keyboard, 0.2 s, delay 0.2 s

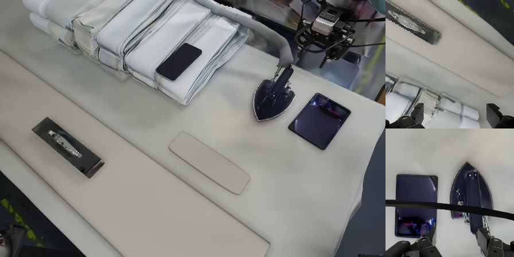R 327 490 524, 0 100 0, -76 0 65, 62. L -609 256 404, 3 87 49, -100 -1 6, 88. Camera 686, -3 85 52, 100 4 0

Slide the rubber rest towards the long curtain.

R> d35 f34 s2 e1
